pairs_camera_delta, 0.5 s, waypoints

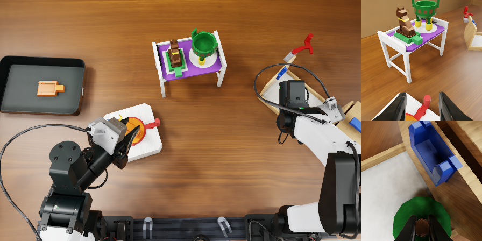R 384 10 886, 66 5 75, 28 91 -31, 13. L -120 14 733, 57 -64 52, 80 57 -18, 31. Camera 903, 0 -30 -95

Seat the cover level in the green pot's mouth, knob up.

R: position x=+3 y=-9 z=-10 rotation rx=+2.1 ry=+2.1 rz=+0.0 grip=-12 | L: position x=+0 y=+0 z=+0 rotation rx=-0.2 ry=-0.2 rz=+0.3 grip=-1
